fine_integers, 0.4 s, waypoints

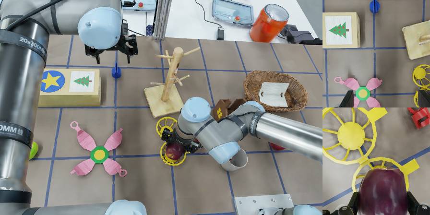R 308 -4 104, 0 0 -100, -46 -89 0, 68. L 494 232 386, 5 -5 -100, 2 -100 5, 88. Camera 1 199 954, 49 -16 -86, -8 -99 14
30812,-406,10352,-30517,7438,41,6844,49390,23209,38619,30917,389,761,8759

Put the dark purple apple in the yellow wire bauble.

30789,-387,6877,-30526,7429,44,2873,49391,23209,38624,30917,389,763,8760
